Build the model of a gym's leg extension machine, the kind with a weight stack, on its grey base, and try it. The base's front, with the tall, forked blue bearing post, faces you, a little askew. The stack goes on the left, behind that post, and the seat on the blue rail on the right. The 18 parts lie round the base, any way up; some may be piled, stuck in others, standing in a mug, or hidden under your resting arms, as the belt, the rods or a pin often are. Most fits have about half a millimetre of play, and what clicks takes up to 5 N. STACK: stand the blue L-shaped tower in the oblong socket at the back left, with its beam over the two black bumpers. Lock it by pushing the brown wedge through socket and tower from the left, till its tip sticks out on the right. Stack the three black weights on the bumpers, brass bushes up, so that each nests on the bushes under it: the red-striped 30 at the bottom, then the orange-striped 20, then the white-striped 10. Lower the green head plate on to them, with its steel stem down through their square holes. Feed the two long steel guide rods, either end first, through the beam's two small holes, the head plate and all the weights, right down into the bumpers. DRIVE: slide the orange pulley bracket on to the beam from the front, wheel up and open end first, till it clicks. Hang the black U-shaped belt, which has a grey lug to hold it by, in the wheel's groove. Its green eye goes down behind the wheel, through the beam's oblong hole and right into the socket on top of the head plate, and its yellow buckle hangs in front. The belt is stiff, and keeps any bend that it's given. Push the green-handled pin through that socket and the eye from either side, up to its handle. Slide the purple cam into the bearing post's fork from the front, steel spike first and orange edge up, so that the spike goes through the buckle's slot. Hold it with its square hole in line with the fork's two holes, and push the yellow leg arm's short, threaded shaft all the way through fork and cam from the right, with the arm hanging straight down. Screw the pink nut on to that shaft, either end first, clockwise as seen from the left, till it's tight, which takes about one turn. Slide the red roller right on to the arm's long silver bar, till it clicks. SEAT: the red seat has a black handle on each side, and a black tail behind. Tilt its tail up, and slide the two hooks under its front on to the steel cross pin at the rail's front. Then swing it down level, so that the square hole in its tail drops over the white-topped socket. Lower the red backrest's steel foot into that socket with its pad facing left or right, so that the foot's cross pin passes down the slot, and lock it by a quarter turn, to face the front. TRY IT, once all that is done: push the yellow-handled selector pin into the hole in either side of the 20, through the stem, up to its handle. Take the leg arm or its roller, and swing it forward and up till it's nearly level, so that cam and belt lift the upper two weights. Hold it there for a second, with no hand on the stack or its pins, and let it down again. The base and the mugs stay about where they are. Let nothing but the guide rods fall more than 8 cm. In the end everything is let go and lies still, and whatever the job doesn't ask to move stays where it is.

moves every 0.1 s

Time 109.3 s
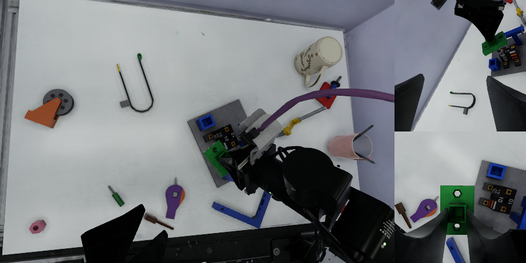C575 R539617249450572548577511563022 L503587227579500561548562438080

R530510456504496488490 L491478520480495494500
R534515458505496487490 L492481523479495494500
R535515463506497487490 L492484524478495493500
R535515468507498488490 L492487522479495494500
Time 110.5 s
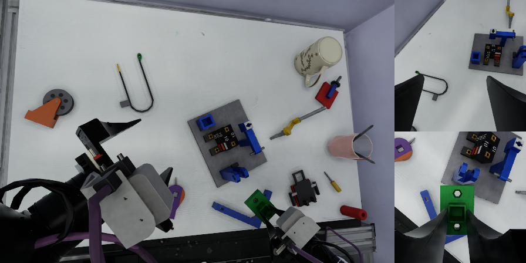C575 R565623221458568560569481570022 L503586255576529559558512419080

R508511503505501495490 L514527495481498504500
R504511504503501495490 L515527491483499506500
R504511503502501495490 L516524490485500506500
R504512502502501495490 L518530489484501507500
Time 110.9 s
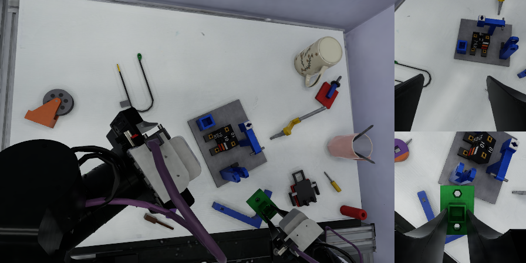C575 R566623222458567562570480569022 L509594255575540552556502417080

R504512502502501495490 L517534488483500509500
R503511502501500496490 L515530487485500509500
R502507501501500497490 L517532484485501511500
R500503501 L515533484485501512500
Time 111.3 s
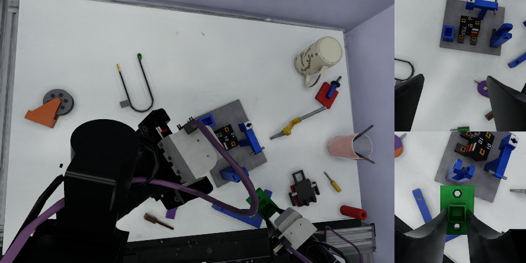C575 R567625222461567563569476568022 L516606253572555541554493416080

L513529484487500511500
L515530485487501513500
L515531487488501514500
L514530489489502514500
